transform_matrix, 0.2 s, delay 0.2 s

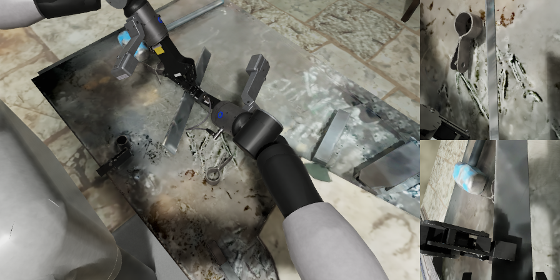R 405 132 129, 10 88 -46, 33 -47 -82, 53. L 423 161 118, 17 -56 -81, -44 69 -57, 7. Camera 129 -237 689, 34 37 -86, 74 -67 0
right matrix: 0.940 0.326 0.103 0.405 0.067 -0.471 0.880 0.132 0.335 -0.820 -0.464 0.129; gripper: 0.053
left matrix: -0.880 -0.442 0.174 0.423 -0.458 0.691 -0.560 0.161 0.128 -0.572 -0.810 0.118; gripper: 0.007

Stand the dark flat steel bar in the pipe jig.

right matrix: 0.941 0.324 0.103 0.418 0.070 -0.480 0.874 0.109 0.332 -0.815 -0.474 0.144; gripper: 0.054
left matrix: -0.883 -0.435 0.174 0.422 -0.452 0.691 -0.564 0.159 0.125 -0.577 -0.807 0.121; gripper: 0.000
